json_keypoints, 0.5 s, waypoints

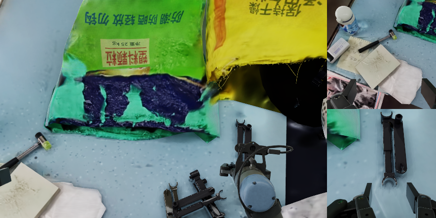R 393 -361 69, 53 -22 -82, -38 -93 0, 50. L 378 267 435, 50 0 -86, -2 -100 -1, 87. Camera -9 -7 1196, 50 -14 -85, -27 -96 0
{"right": {"points": [329.8, -335.3, 167.7, 406.7, -329.1, 69.3, 380.3, -393.5, 69.3]}, "left": {"points": [317.8, 266.8, 539.0, 377.2, 212.9, 434.8, 379.1, 320.1, 435.7]}}

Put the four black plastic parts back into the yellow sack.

{"right": {"points": [346.2, -343.3, 121.8, 423.3, -337.0, 23.4, 396.4, -402.1, 23.5]}}
